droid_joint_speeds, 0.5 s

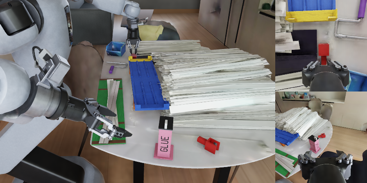R joints -131 49 109 122 51 -35 -56, 299 -432 236, 73 35 -59, 42 -91 -2, 90. L joints 152 6 -102 -73 -2 -10 69, 385 618 29, 1 0 -100, -100 -1 -1, 20. Camera 300 -928 604, 7 87 -48, 100 -7 1

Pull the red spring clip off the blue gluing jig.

[0.00, 0.00, 0.00, 0.00, 0.00, 0.00, 0.00, 0.00, 0.02, 0.01, 0.01, 0.01, 0.00, 0.00, -0.04, 0.94]
